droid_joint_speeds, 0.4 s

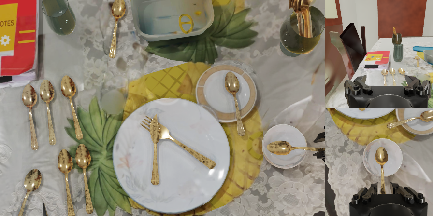R joints 16 -16 -79 117 21 -26 -48, 256 -408 52, 10 20 -97, 92 -40 2, 30. L joints 124 -74 -38 -135 -10 -3 1, 300 219 158, 95 -14 -27, -15 -99 -1, 89. Camera 155 -22 1174, 25 -8 -97, -29 -96 0

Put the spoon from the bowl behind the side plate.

[0.00, 0.00, 0.00, -0.01, -0.01, 0.03, 0.00, 1.00, 0.00, 0.00, 0.00, 0.00, 0.00, 0.00, 0.00, 0.00]
